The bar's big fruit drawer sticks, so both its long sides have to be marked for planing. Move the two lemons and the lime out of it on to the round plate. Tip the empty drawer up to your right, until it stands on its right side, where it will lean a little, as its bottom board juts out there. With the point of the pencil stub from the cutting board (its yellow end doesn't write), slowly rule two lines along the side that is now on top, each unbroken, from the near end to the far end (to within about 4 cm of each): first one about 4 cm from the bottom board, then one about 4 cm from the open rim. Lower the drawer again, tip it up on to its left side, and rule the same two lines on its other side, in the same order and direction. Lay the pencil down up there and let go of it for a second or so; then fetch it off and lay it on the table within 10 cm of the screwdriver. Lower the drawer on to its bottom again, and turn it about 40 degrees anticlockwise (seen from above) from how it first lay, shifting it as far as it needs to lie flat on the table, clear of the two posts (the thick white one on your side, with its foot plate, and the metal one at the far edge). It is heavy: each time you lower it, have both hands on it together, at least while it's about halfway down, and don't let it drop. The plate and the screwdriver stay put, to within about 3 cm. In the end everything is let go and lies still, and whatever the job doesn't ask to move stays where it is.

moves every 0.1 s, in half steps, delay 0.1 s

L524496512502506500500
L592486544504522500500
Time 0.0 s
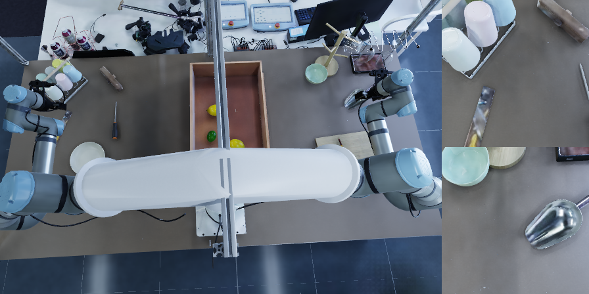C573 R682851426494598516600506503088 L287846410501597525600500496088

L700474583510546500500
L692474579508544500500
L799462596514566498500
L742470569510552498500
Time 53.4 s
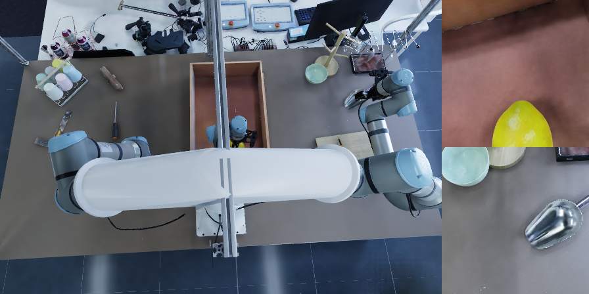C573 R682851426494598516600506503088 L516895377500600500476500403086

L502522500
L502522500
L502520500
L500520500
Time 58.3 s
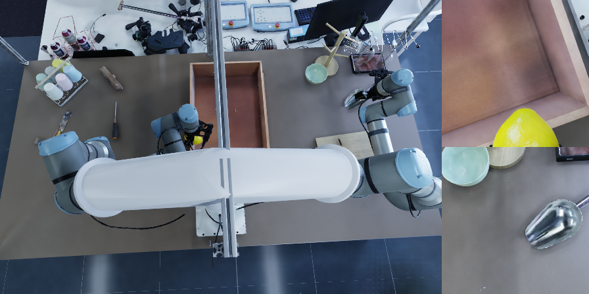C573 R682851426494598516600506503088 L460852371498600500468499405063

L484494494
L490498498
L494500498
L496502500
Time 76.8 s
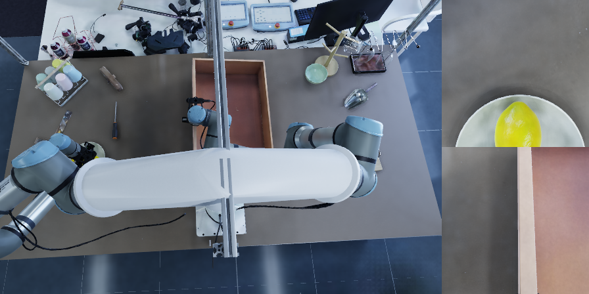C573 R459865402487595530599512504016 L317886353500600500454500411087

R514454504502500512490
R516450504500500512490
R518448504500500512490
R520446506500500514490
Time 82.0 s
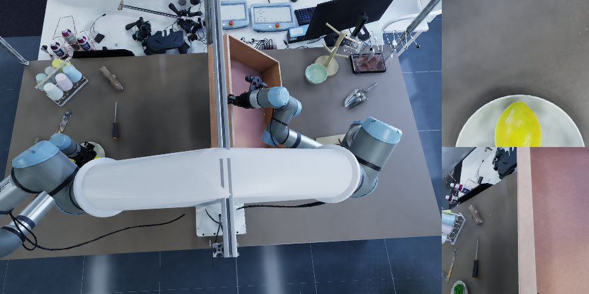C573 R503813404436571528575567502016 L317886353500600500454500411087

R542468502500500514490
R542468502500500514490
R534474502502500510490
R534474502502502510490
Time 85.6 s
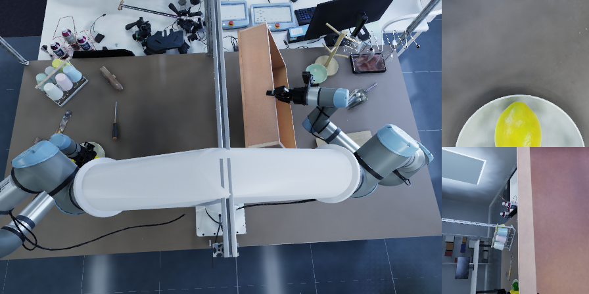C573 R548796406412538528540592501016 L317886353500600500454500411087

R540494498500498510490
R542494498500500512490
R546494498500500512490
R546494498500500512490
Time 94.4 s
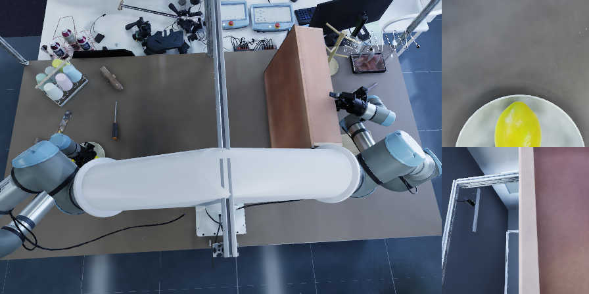C573 R616806408406480528479598499048 L317886353500600500454500411087

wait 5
R510502498
R516502496
R524504494
R528506492
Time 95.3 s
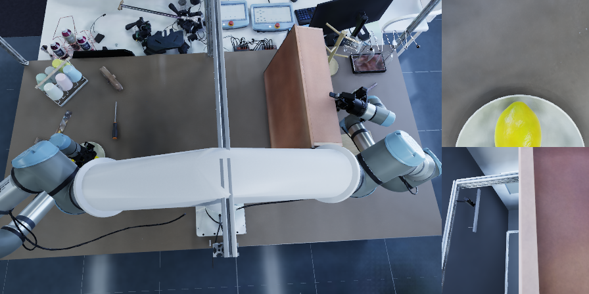C573 R617806408406480528479598499048 L317886353500600500454500411087

R528506492
R526506492
R522504494
R522504496
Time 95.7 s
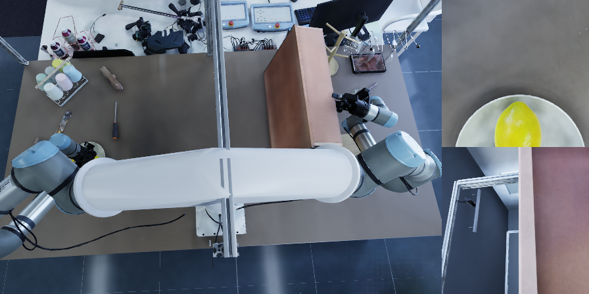C573 R620807407406480528479598499048 L317886353500600500454500411087

R520504496
R518504496
R516504496
R516502496
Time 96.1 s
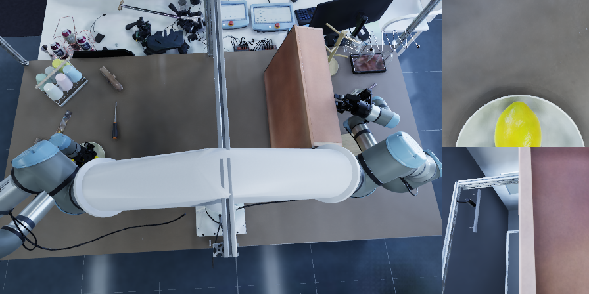C573 R622807407406480528479598499048 L317886353500600500454500411087

R514502496
R514502496
R512502496
R512502498
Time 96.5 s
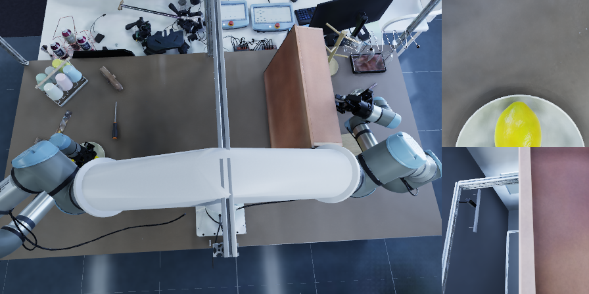C573 R624807406406480528479598499048 L317886353500600500454500411087

R510502498
R510502498
R510502498
R510502498
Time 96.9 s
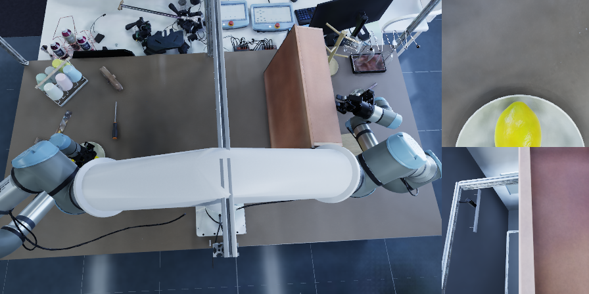C573 R625807406406480528479598499048 L317886353500600500454500411087

R510502498
R510502498
R510502498
R510502498
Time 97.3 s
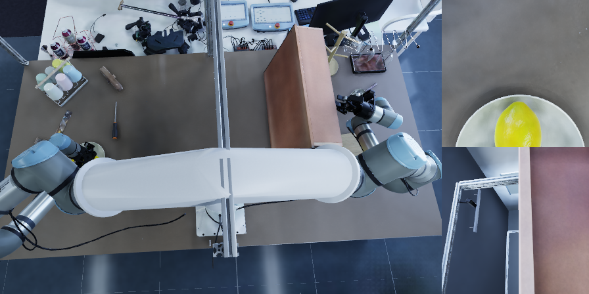C573 R626808406406480528479598499048 L317886353500600500454500411087

R508502498
R506502498
R504500498
hold
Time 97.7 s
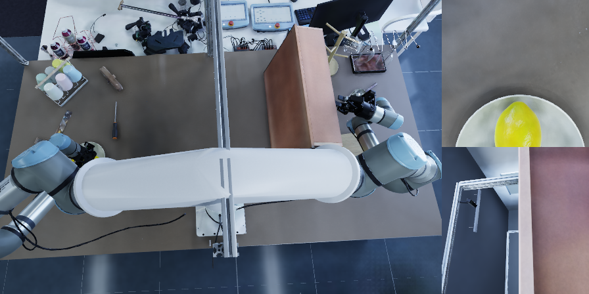C573 R627808405406480528479598499048 L317886353500600500454500411087

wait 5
R502502500
R506504500506502496500
R512508498512506490500
R520514494520510484500
R528520492528516478500
R536526488536520472500
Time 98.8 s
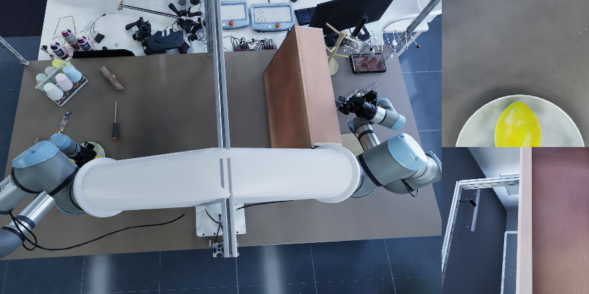C573 R629809405406482529483598504048 L317886353500600500454500411087

R542530484544522466500
R548534480550524460500
R554538476556524454500
R560540472558524450500
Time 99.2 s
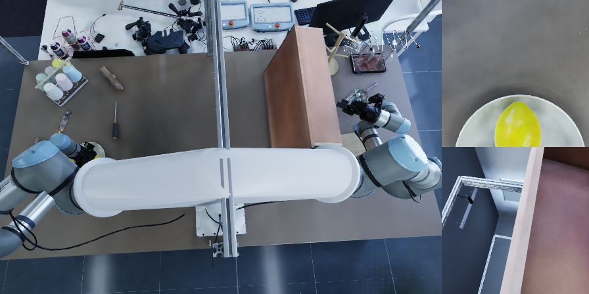C573 R633812403407489535497598522048 L317886353500600500454500411087

R562544470560524446500
R564544466562522442500
R566546462560520440500
R566544460560516440500
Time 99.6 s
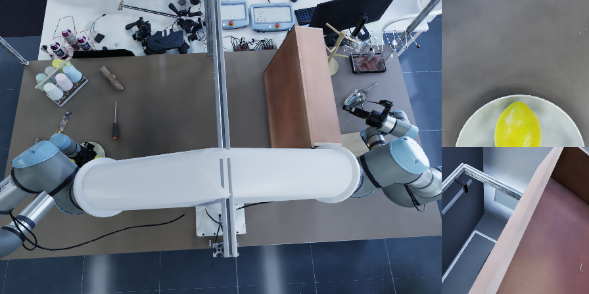C573 R642818399410501544524585547048 L317886353500600500454500411087

R564544458556514440500
R560542458552510442500
R556540458548508446500
R552536460544506450500
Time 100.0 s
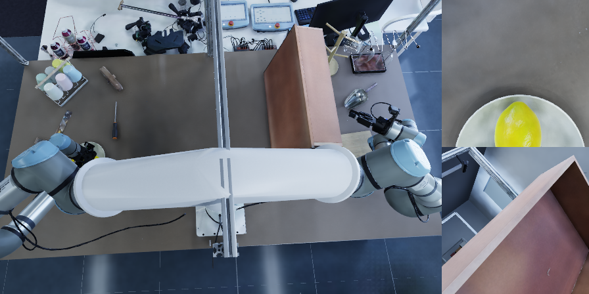C573 R649823395414510550543567561048 L317886353500600500454500411087

R546532462538504454500
R538526466532504460500
R530520472526502468500
R522514480518502478500
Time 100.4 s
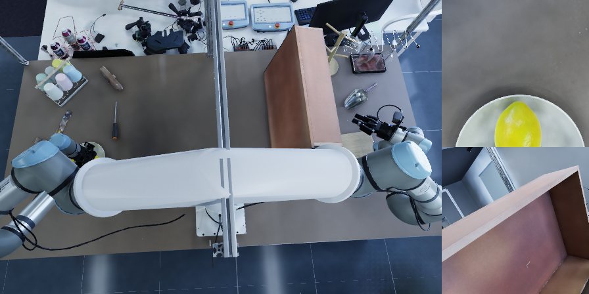C573 R655827390418519554557544570048 L317886353500600500454500411087

R512510488512500486500
R506506494506500492500
R502502496
hold
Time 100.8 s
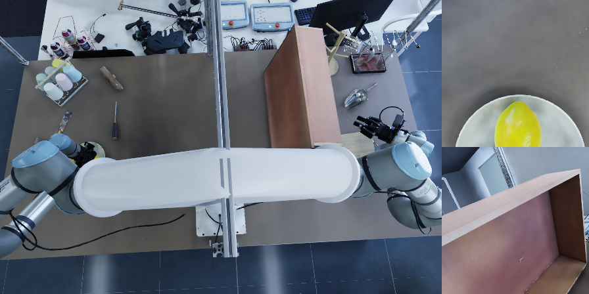C573 R657828388420521556559538571048 L317886353500600500454500411087

hold
R500502502502500498500
R500506504504500496500
R500514510506500490500
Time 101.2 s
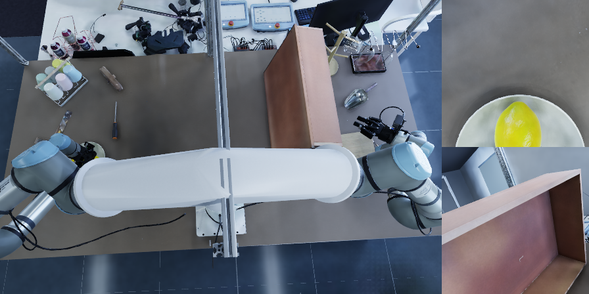C573 R657828388420521556559536572048 L317886353500600500454500411087

R500526514508500484500
R500538520510502478500
R500550522512500472500
R500562526516500464500
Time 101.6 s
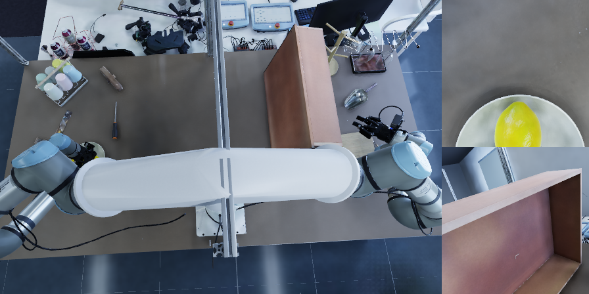C573 R657832390422525557562529573048 L317886353500600500454500411087

R502574528518498458500
R504584528520496450500
R506594526520494444500
R510604524520490438500
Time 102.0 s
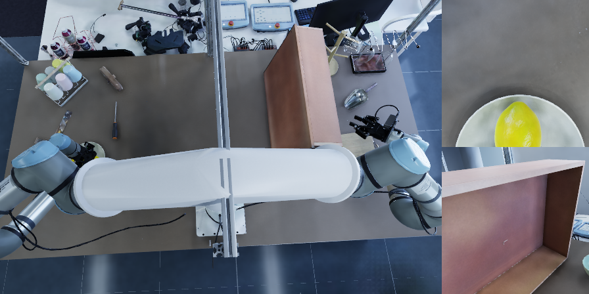C573 R657839393426533558565514575048 L317886353500600500454500411087

R512614520520486434500
R516620514518482432500
R520626508518478428500
R524628502516474428500
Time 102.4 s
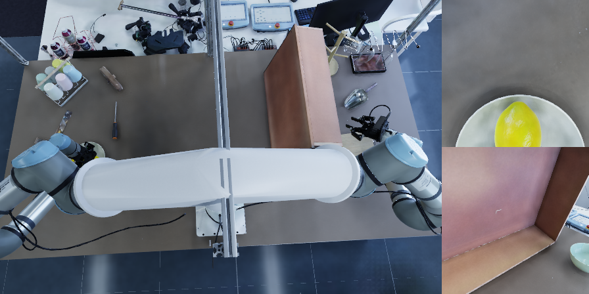C573 R658852395434547558562491578048 L317886353500600500454500411087

R528630496514470426500
R532628490512466428500
R534624484510464430500
R536616480508462434500
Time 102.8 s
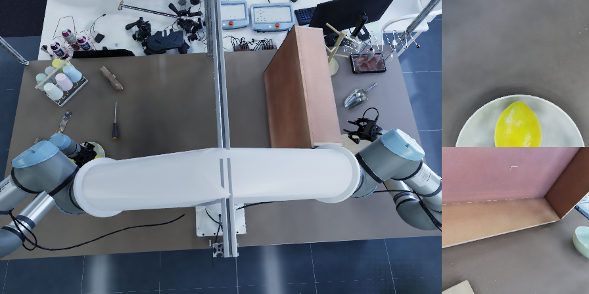C573 R661867395444562555546469583048 L317886353500600500454500411087

R538608476506462438500
R536598474504462442500
R534586474502466450500
R530574476502470458500
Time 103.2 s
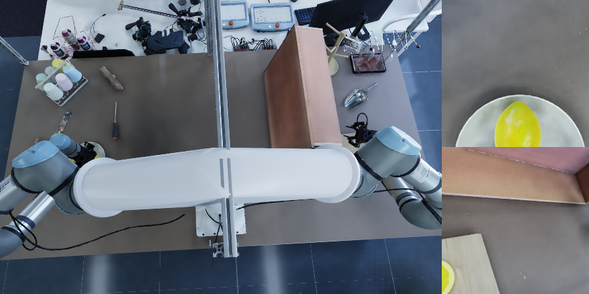C573 R666882392455575548519456588048 L317886353500600500454500411087

R526558480500474466500
R520542484500482476500
R514528490500488484500
R508516494500494490500
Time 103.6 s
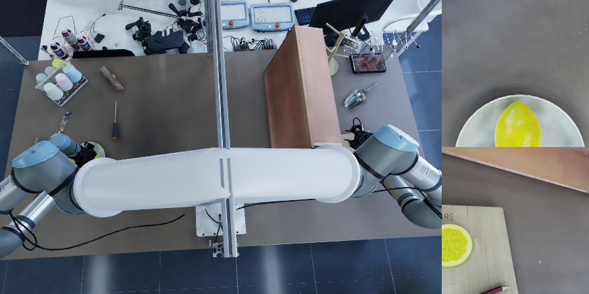C573 R669888390460580544505454589048 L317886353500600500454500411087

R504508496
R502504498
hold
hold
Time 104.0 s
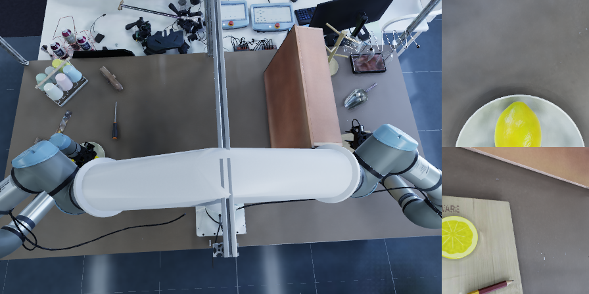C573 R670889390462582543502454589048 L317886353500600500454500411087

R500502500502496498500
R498502502502492494500
R498504504504486490500
R496504504506480484500
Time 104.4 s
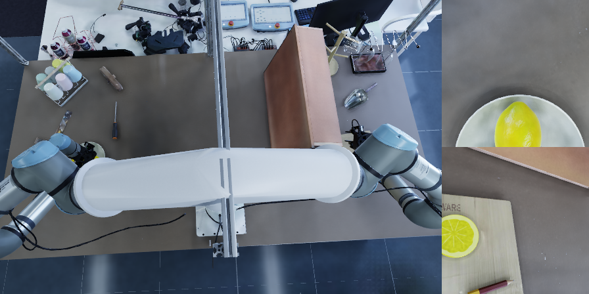C573 R670890390462582543500453588048 L317886353500600500454500411087

R496506506506474480500
R494506506508468474500
R496508506508462470500
R494508506510456466500
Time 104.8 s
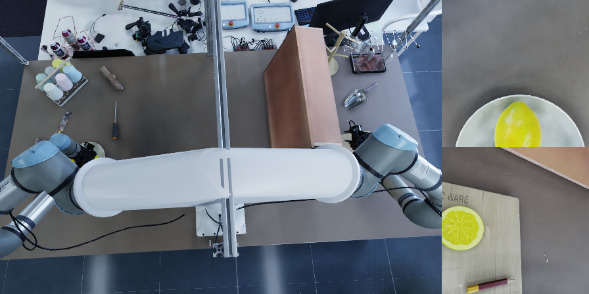C573 R669890390465584542487451587048 L317886353500600500454500411087

R494508506510450464500
R494506506510446462500
R494506504508442460500
R494506502508438458500
